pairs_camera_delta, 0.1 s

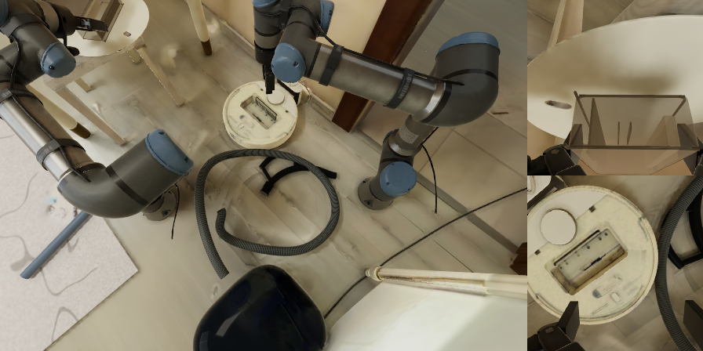R 12 -323 835, 1 34 94, 13 93 -34, 87. L -554 -486 785, 10 -41 91, -99 -12 6, 79. Camera 1038, -1 -34 -94

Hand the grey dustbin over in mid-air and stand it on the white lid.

R: position x=+0 y=+0 z=+0 grip=+1 | L: position x=+0 y=+2 z=+4 grip=-14
